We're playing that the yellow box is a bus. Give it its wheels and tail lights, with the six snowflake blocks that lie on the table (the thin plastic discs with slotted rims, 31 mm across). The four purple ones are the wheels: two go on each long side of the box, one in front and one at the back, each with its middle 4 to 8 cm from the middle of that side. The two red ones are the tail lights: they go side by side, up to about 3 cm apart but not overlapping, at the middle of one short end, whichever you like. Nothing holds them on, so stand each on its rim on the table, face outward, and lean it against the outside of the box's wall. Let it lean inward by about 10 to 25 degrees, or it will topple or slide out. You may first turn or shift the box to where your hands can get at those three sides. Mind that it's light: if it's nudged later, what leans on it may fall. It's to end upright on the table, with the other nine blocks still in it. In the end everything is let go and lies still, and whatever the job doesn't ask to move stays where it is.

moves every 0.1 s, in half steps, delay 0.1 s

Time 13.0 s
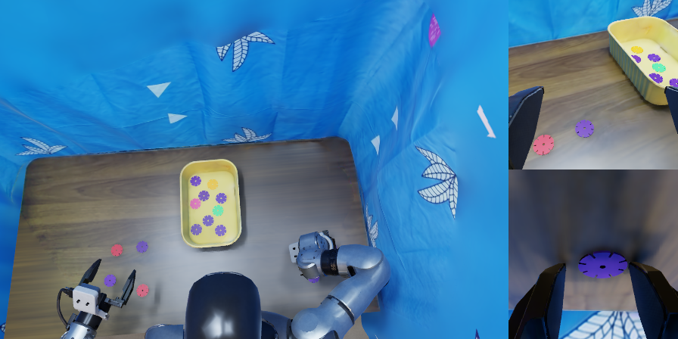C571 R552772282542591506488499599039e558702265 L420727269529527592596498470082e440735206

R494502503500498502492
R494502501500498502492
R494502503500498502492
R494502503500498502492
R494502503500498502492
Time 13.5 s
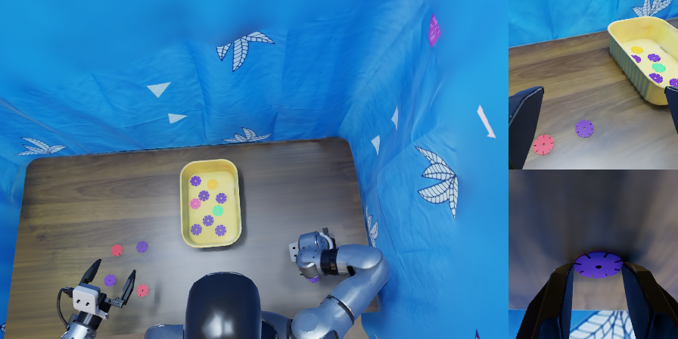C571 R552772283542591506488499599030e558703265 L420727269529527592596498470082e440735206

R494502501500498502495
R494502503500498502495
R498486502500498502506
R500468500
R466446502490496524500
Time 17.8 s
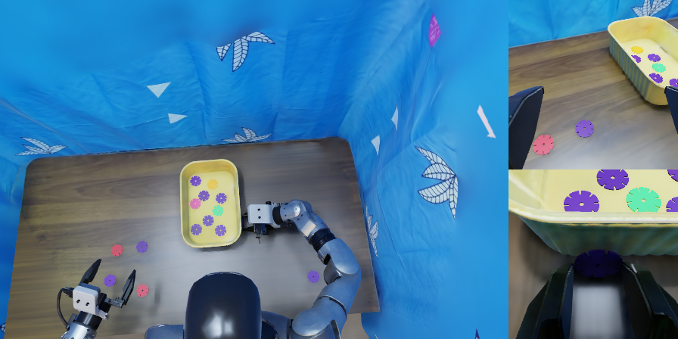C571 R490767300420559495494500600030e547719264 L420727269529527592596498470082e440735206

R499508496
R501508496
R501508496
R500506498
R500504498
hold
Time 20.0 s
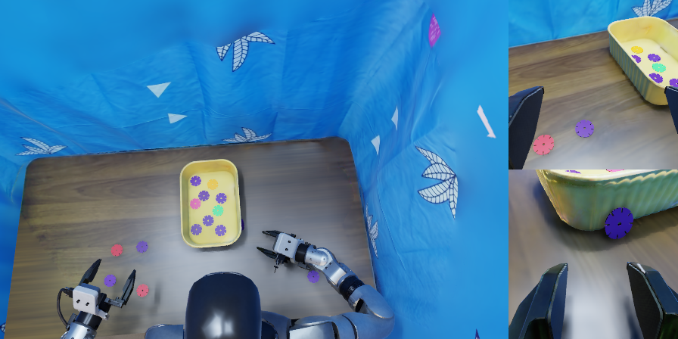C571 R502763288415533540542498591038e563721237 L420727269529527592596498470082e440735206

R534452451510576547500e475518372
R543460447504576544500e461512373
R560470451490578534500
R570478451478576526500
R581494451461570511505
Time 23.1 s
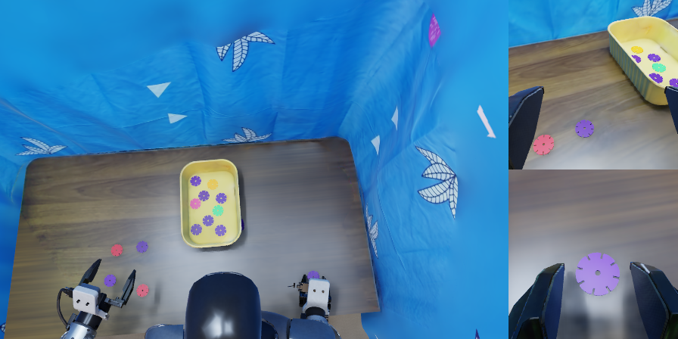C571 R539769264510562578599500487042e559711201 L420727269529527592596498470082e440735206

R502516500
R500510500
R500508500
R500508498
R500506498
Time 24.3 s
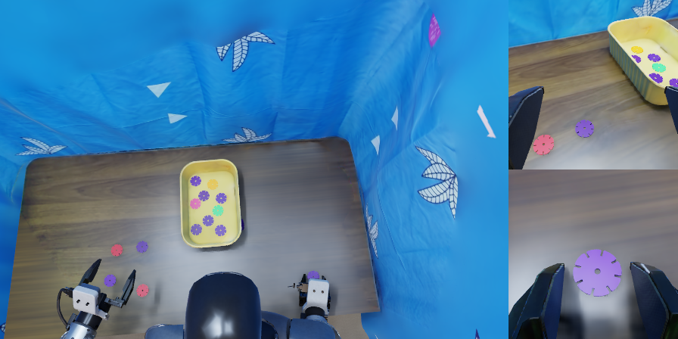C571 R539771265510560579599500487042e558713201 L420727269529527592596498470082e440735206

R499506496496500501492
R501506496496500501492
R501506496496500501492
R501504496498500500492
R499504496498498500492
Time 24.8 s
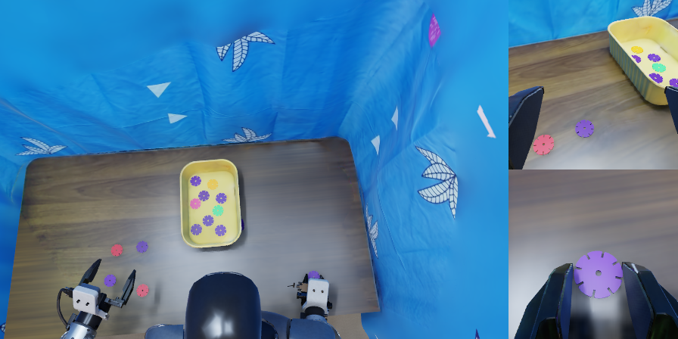C571 R539771265511560579599500487030e558713201 L420727269529527592596498470082e440735206

R499504496498498500492
R499504496498498500495
R499504496498500500495
R502486500500500500506
R504466501502502498500
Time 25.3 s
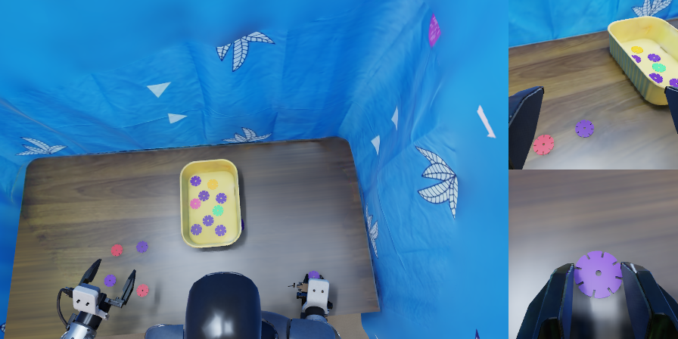C571 R539771265510560579599500487030e558714201 L420727269529527592596498470082e440735206

R524444540513524492500
R546426587528544485500
R553430623533562490500
R554440630530572499500
R538454631524576520500
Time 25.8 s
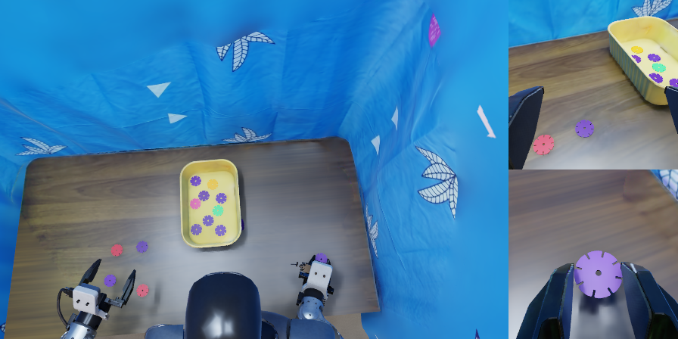C571 R544761279533550580593498463030e554721207 L420727269529527592596498470082e440735206

R531466627519576535500e409594628
R503480615508568555500e398568634
R481488607502558569500
R452498592494540578500
R430506584489530587500
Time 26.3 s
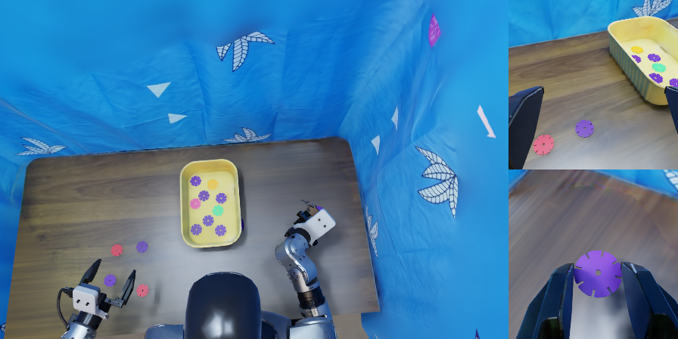C571 R542755307549560564560530426030e535738235 L420727269529527592596498470082e440735206

R404510574484516592500
R388510569482508593500e432466585
R372510558480496593500e440460572
R361510550478488591500
R359508540477482587500
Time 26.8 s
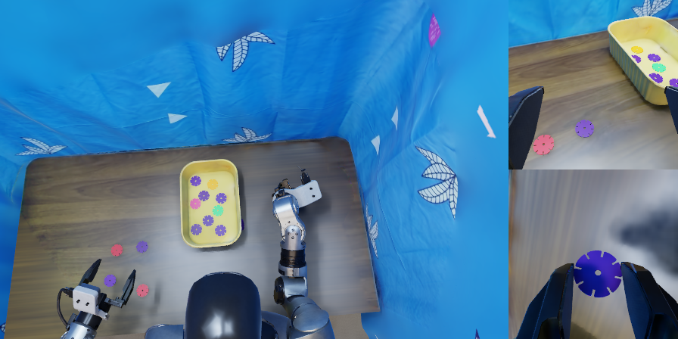C571 R521758322508585552530548417030e521733254 L420727269529527592596498470082e440735206

R357510530476478584500
R383510515483480566500
R412508508487484549500
R447498508495490529500
R465490510499494518500
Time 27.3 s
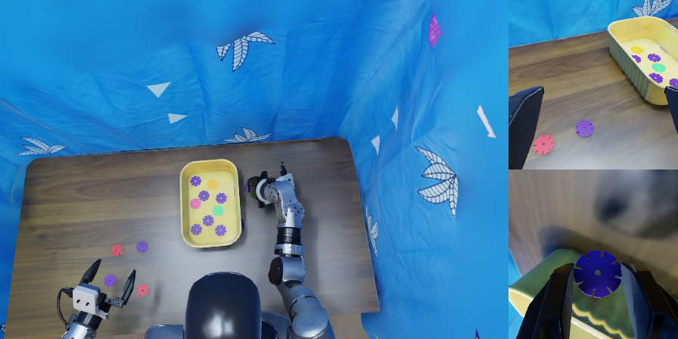C571 R495763325456583534516545412030e519726264 L420727269529527592596498470082e440735206

R482484511504498509500
R491478516505500505500e489490508
R493474516507502503500e487490506
R497478515506502499500
R497478515506502499500
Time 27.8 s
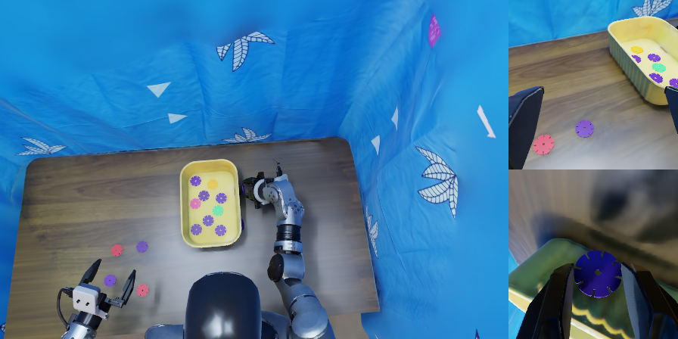C571 R491765325448580531514544411030e519725265 L420727269529527592596498470082e440735206

R497478515
R496484511
R497488507
R499494504
R498496502
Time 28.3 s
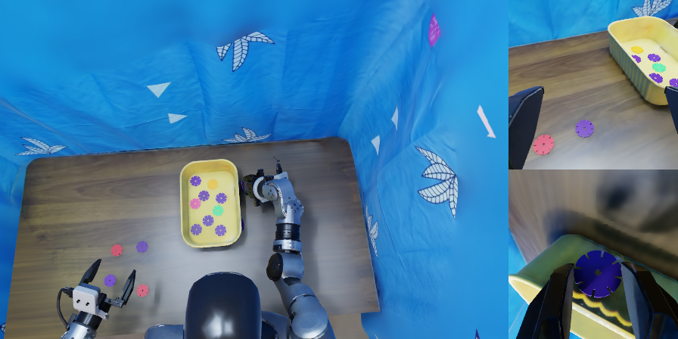C571 R491762326449579533514545412030e518724266 L420727269529527592596498470082e440735206

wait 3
R498506500
R498514500
R496522501
R496528501
R494526501
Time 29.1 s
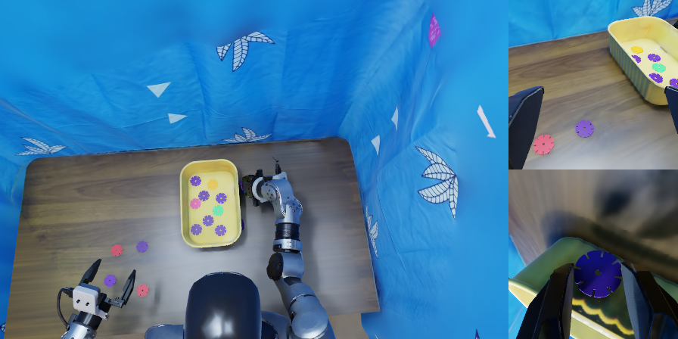C571 R490764327449579533514546412030e518724266 L420727269529527592596498470082e440735206

R492524501500500502500
R492518501
R494514501
R494508499
R496506501
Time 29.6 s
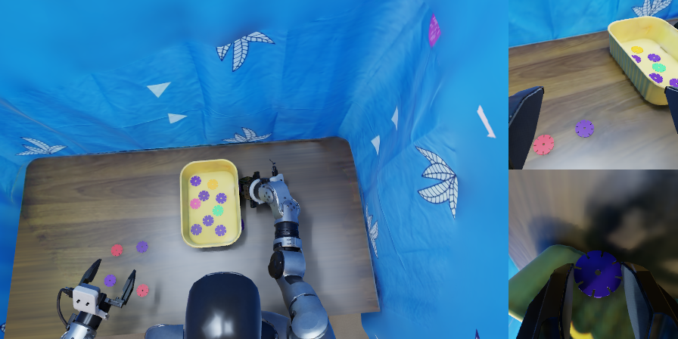C571 R488768327448579533514546412030e519723267 L420727269529527592596498470082e440735206

hold
hold
hold
hold
hold
R502500500500500500514
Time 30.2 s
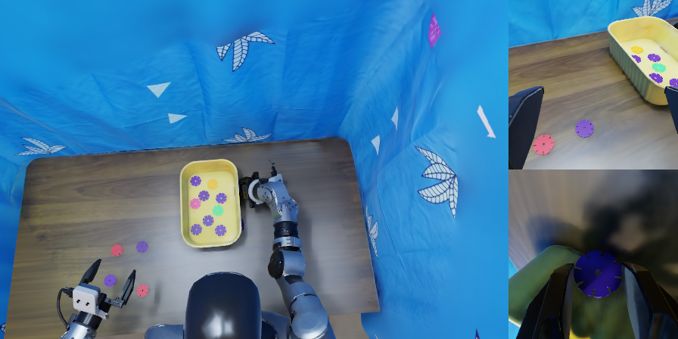C571 R487769327448579533514546412030e519723267 L420727269529527592596498470082e440735206

R502500500500500500508
hold
Le498492488
R508496499 L490514510497500507485e492490487
R515490495 L481524520496502511485
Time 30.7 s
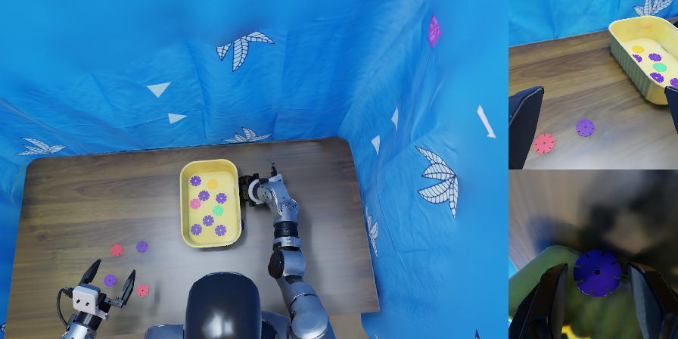C571 R487769327448579533514546412038e519723267 L419728269528527592596498471082e440735205

R538472497500502500500 L456560540485502519476
R555456498500504500500 L434592552474502525483
R570448518501506496500 L429622556455504522483
R577448533500508490500 L433638547444506516491e431472547
R569464532503498485500 L449632532447506510495e443474545
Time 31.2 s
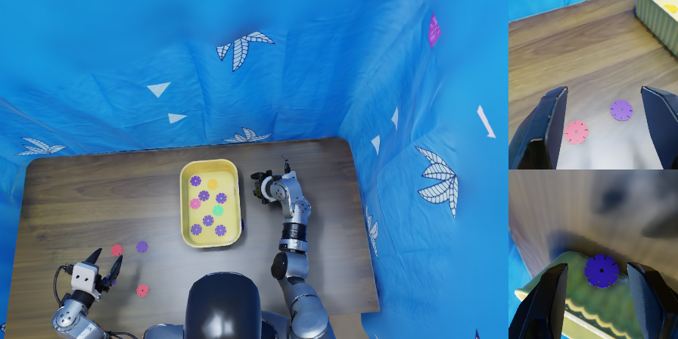C571 R499762328452581535514546412038e522724266 L409743278527546584594506467048e431733210

R555482521505488483500 L463618519454504504500
R538492509504486487500 L481584509472502503500
R519492503503490493500 L488556502482502503500
R506496499 L494528499492500503500
R502496500 L494510501
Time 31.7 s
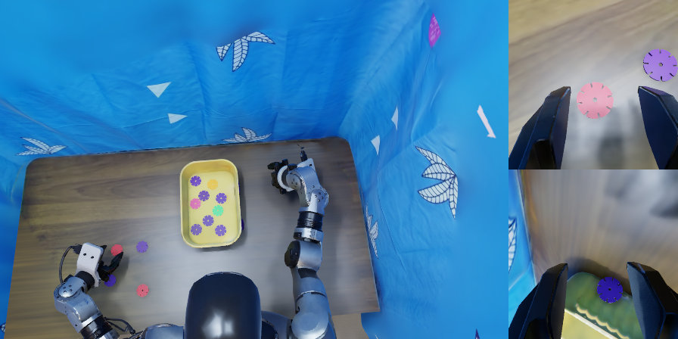C571 R509757332459584535522547415038e528719271 L404764281529567568593498463045e424730218

R502496502 L494498503
L494496503
L495494505
L497496505
L496496503
L496496503
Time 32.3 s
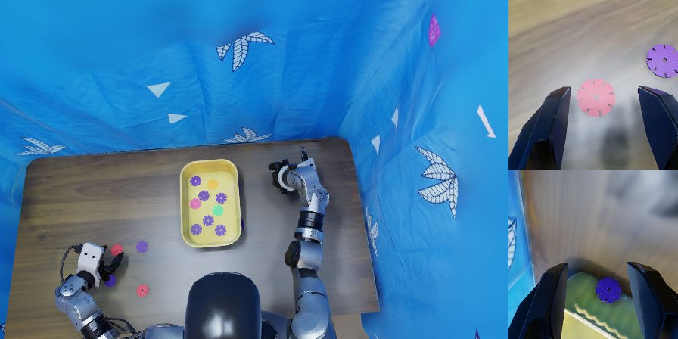C571 R510757332459584535523547415038e528719271 L403765282528568568593499463045e424730218

L498496502
hold
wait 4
L498510500
L498518500
L496530501
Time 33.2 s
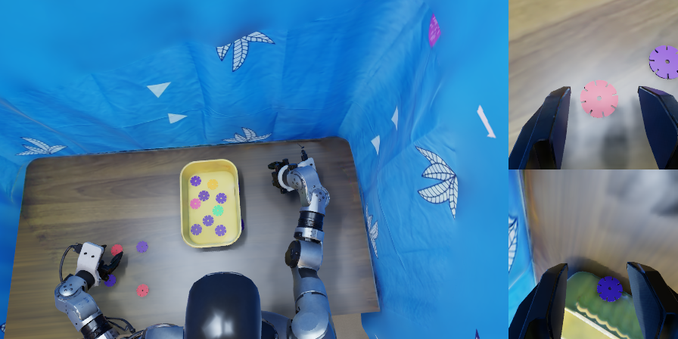C571 R510757332458584535523547415038e528719271 L403764282527568568593500463045e424730218

L500538498
L500536498
L502532498
L504524499
L506518499
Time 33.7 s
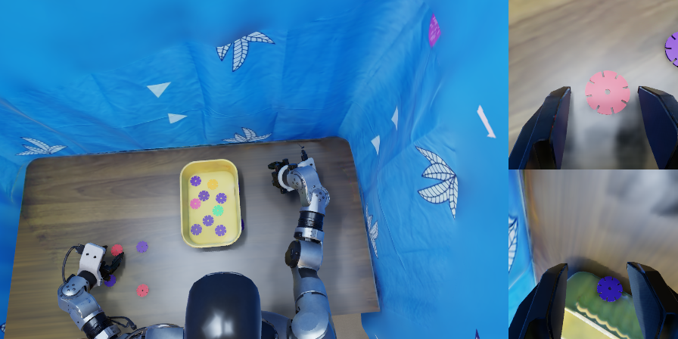C571 R510757332458584535523547415038e528719271 L402770282527568568593501463045e424731220

L504512499
L504508499
L504506499
L504504499
L506504499
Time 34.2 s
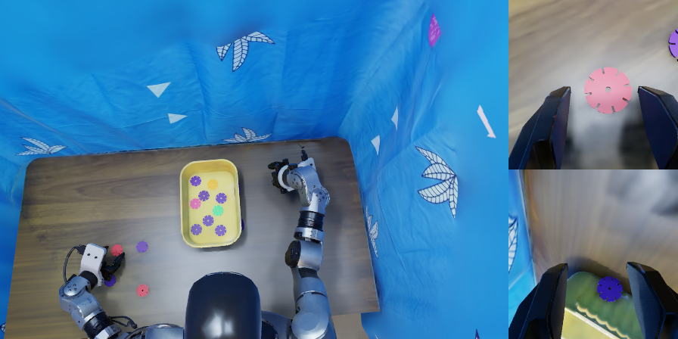C571 R510757332458584535523547415038e528719271 L402771282527568568593500463045e425731221

L504504499
L504504499
L504504497
L502504498
L502504498
L502504498500500500495
L502504498500500500495
L502504498498500500492
L500504498498498498492
L498504498498498498492
L495502497498496500492
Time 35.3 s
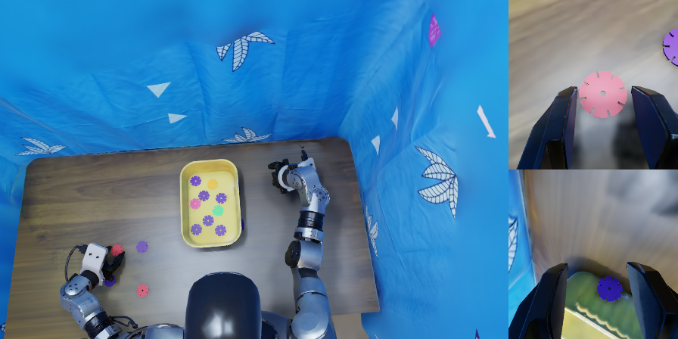C571 R510757332458584535523547415038e528719271 L403771282528568568592501461036e425731221

L495504497498496500492
L495502497498498500492
L495502497498498500492
L495502497498498500495
L495502497498498500495
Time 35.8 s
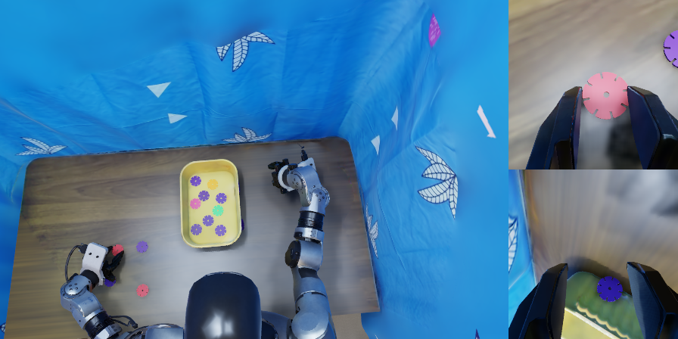C571 R510757332458584535523547415038e528719271 L403771283528567568592500462030e425731221

L495484497500500502506
L496464499501504504500
L525444491511530514500
L552426493521558527500
L581426489531578535500
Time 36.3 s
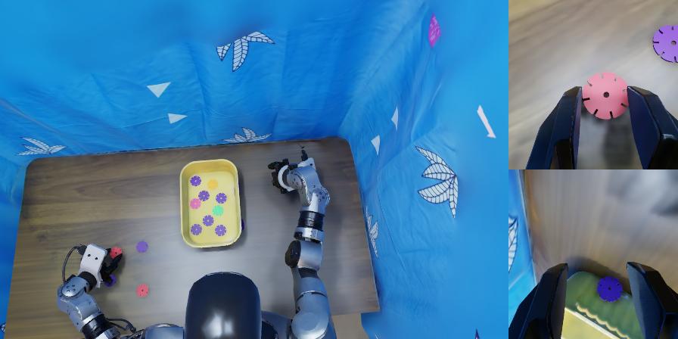C571 R510757332458584535523547415038e528719271 L403769281529570566591502459030e424730219

L594430489535584538500
L601440488540584542500
L603448487542582543500e501482463
L601458488543580549500e500482467
L603466487542580551500
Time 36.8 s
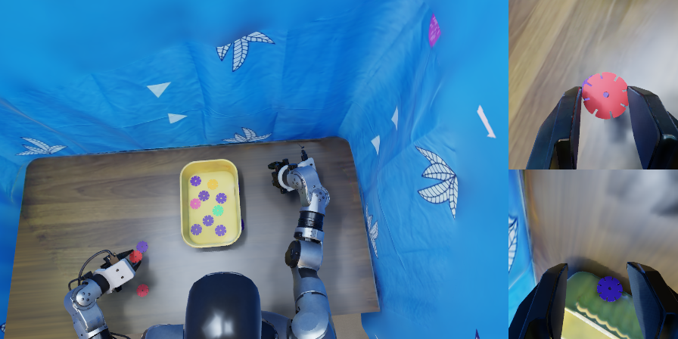C571 R510757332458584535523547415038e528719271 L423757276547567558544539419030e426728209

L600472492542574553500
L596480489541572558500
L590488490540568562500
L588494490536566567500
L582502491533562569500
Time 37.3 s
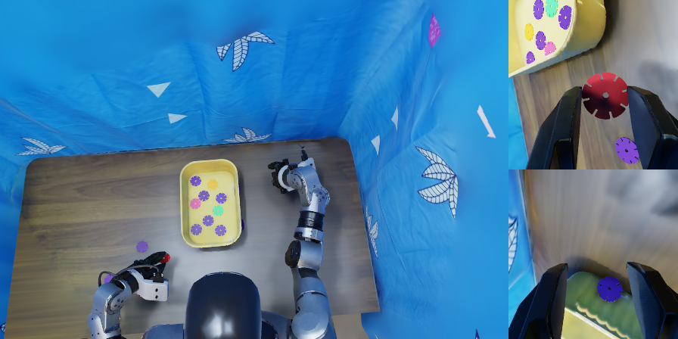C571 R510757332458584535523547415038e528719271 L442753274547571552479566428030e427727206

L578504492533560571500
L570510495530560574500
L567516498526558577500
L558524508519552572500
L549530513514546565500
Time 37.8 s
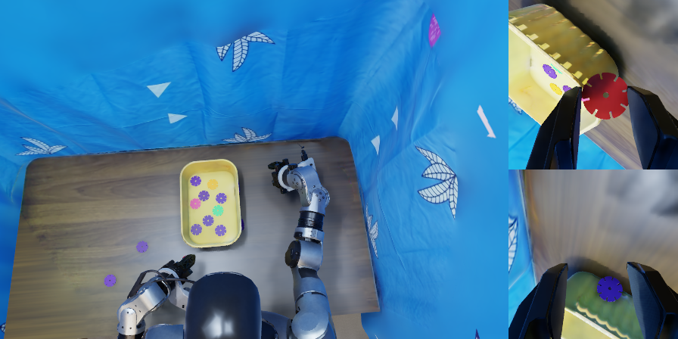C571 R510757332458584535523547415038e528719271 L457755274528581552421551464030e431732211

L535534516509536551500
L524534512505528540500
L513530506501518526500
L507518503501512516500e495498515
L504510499499508506500e491496508
